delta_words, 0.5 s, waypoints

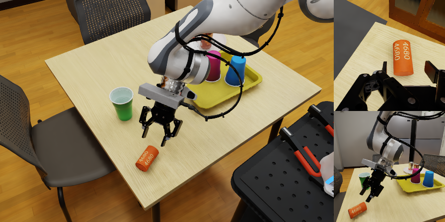R -54 756 531, -34 71 -61, -87 0 49, 70. Camera 836, -1 75 66, 100 1 0

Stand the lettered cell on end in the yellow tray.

R left 21 down 50 near 34 tipaway 0 close 1
